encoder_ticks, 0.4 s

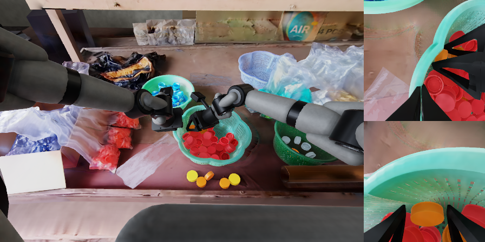R joints -43 21 -54 -76 65 47 -8, 540 24 31, 16 58 -80, 60 -70 -38, 47. L joints -76 38 -101 -92 123 5 18, 501 87 86, 46 -31 -83, -11 -95 30, 1. Torso joints 612. Base. Camera 62 59 564, 69 1 -72, 2 -100 0
1557,2285,1428,1187,2784,2588,1952,47,1181,2478,899,1007,3453,2106,2248,1,612,0,0,2048

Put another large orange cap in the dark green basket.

1560,2288,1425,1181,2784,2584,1951,43,1181,2478,899,1007,3453,2106,2248,0,612,0,0,2048
